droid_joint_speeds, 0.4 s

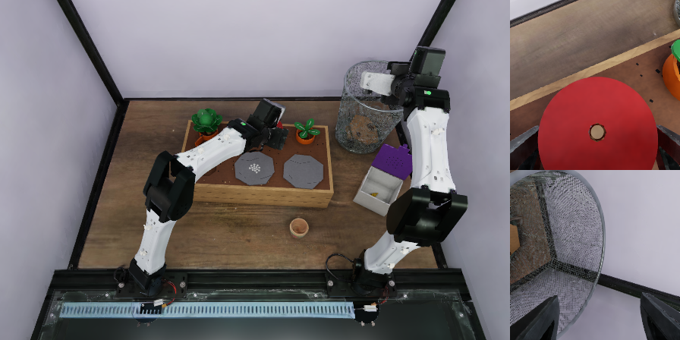R joints -11 95 103 -37 -7 -95, 483 -376 357, 86 -5 -50, 50 -3 86, 55. L joints -41 124 106 -28 -8 -9, 459 -56 150, 62 -33 -71, -48 -88 0, 75. Camera -177 4 938, 53 0 -85, -1 -100 0

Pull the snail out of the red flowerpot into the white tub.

[0.08, -0.16, -0.21, -0.19, -0.26, 0.38, 0.68, 0.02, -0.16, 0.16, -0.19, 0.10, -0.12, 0.40]
